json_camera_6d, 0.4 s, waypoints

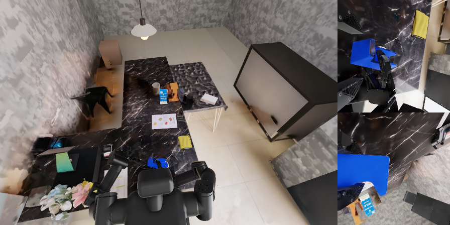R -124 445 1289, -41 -52 75, 37 -85 -39, 55. L -188 392 1212, 64 45 63, 23 66 -71, 89. Camera 1397, -1 -63 -78
{"right": {"position": [-0.124, 0.445, 1.289], "rotation": [-0.836, -0.119, -0.535, 0.368, -0.846, -0.386], "gripper": 0.055}, "left": {"position": [-0.188, 0.392, 1.212], "rotation": [0.734, -0.599, -0.320, 0.233, 0.665, -0.710], "gripper": 0.089}}

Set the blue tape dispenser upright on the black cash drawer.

{"right": {"position": [-0.104, 0.430, 1.285], "rotation": [-0.826, 0.154, -0.542, 0.235, -0.781, -0.578], "gripper": 0.014}, "left": {"position": [-0.174, 0.385, 1.210], "rotation": [0.723, -0.610, -0.323, 0.239, 0.660, -0.712], "gripper": 0.088}}
